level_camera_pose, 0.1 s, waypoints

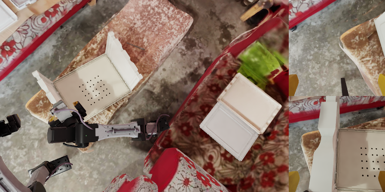R -169 957 84, -41 70 58, 79 -4 61, 94. L -412 937 35, -15 88 45, 94 -1 34, 94. Camera 1249, 19 97 17, 98 -20 0
R458739271459570558579496561094 L397734259485588545594499534094

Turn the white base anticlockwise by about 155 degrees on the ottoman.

R455739271455568558581502559094
